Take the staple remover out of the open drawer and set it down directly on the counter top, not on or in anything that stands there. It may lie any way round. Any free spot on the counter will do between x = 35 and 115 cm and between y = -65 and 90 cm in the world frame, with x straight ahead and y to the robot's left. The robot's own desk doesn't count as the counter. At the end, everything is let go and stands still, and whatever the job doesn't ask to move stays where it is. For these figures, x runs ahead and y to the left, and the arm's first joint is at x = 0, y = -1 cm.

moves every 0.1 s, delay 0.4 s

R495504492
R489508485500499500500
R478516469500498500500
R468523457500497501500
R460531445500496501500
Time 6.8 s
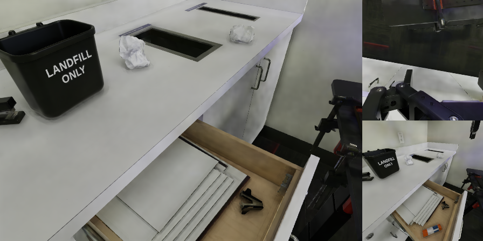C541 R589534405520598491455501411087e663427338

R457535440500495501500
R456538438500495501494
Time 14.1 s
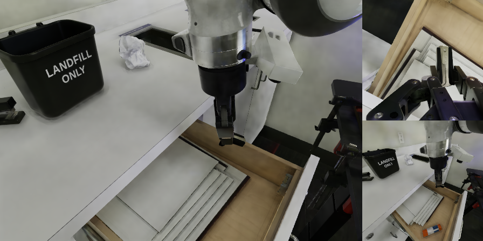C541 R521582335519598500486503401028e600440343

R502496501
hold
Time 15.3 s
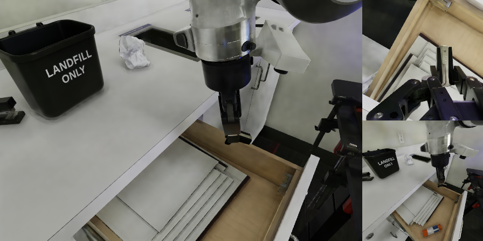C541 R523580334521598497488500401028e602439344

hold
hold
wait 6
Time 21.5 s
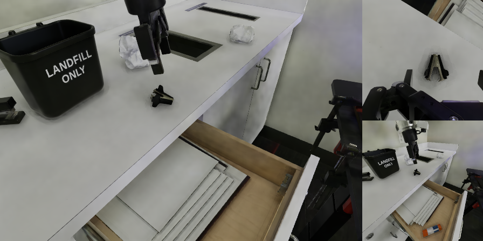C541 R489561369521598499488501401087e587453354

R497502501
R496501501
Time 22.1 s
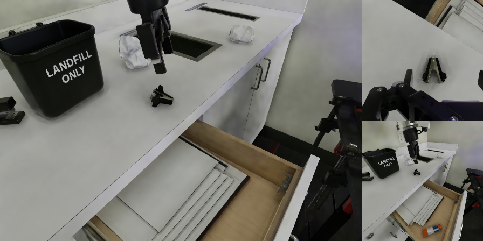C541 R490561369521598498488500401087e587452354

R496501500
R496501501
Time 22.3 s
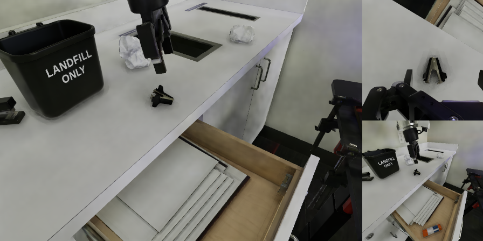C541 R490561369521598497488500401087e587452354

R496501501
R497501501
R498502501
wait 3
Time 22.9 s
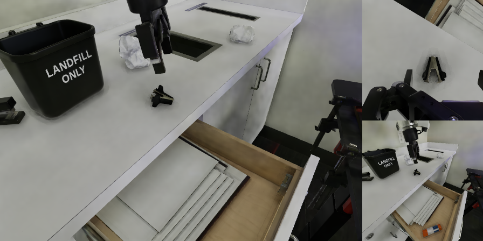C541 R490561369521598497488500401087e587452354

hold
hold
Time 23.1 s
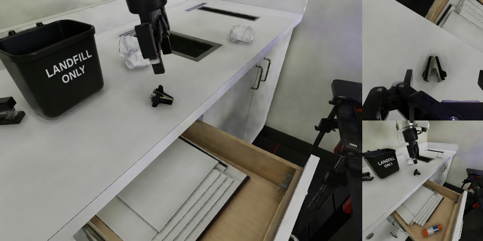C541 R489561369521598497488500401087e587453354

hold
hold
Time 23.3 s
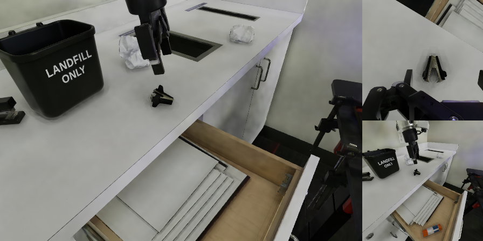C541 R489561369521598497488500401087e587453354

hold
hold
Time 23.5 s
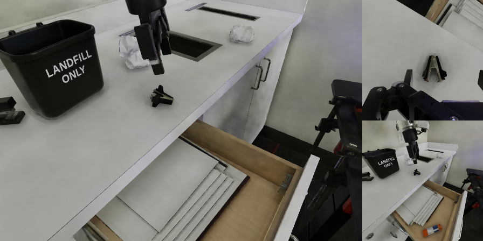C541 R489561369521598497488500401087e587453354

hold
hold
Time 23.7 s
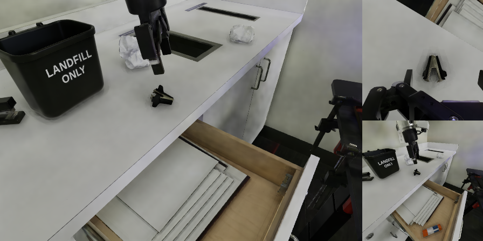C541 R489561369521598497487500401087e587453354

hold
hold
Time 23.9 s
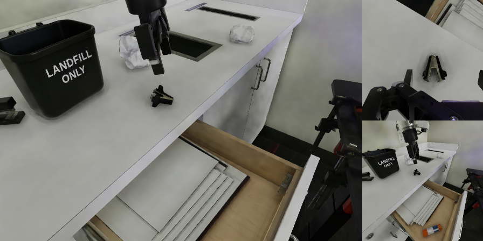C541 R489561369521598497487500401087e587453354

hold
hold
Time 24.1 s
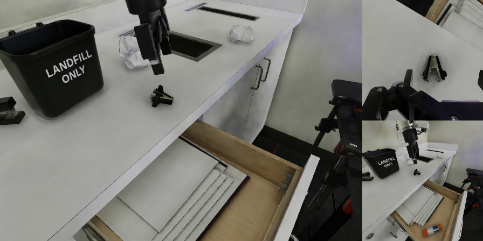C541 R489561369521598497487500401087e587453354

done
